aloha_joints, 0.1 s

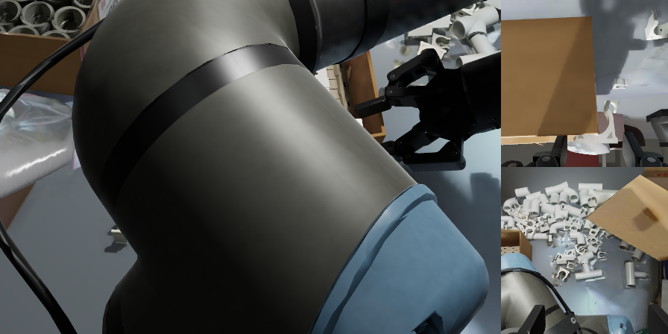R joints -72 -54 -111 -77 83 15, 379 -359 442, 50 1 -87, 1 -100 0, 87. L joints -143 -138 -60 -127 120 18, 331 -144 125, -4 85 -52, -100 -5 0, 52. Camera 3 -6 718, 43 -1 -90, -1 -100 0
[-2.499, -2.416, -1.044, -2.212, 2.088, 0.323, 0.59, -1.260, -0.949, -1.932, -1.347, 1.450, 0.259, 1.00]

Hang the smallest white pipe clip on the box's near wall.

[-2.510, -2.366, -1.039, -2.199, 2.082, 0.429, 0.60, -1.260, -0.949, -1.932, -1.347, 1.450, 0.259, 1.00]
